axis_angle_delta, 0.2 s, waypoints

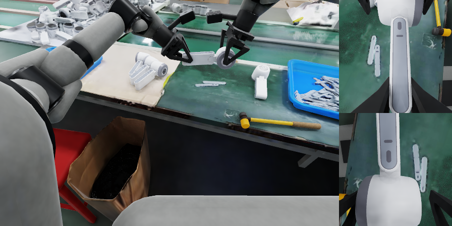R 587 -120 153, -5 32 -95, 99 -8 -8, 84. L 587 -3 145, -8 -77 -63, -100 5 7, 20. Base. Camera 64 60 419, 70 0 -72, 0 -100 0

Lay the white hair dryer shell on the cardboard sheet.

right position: 0.0 0.0 0.0; gripper: 8.5
left position: 0.0 0.0 0.0; rotation: 0.38 0.90 0.21 0.5; gripper: 0.0
base: 0.0 0.0 0.0
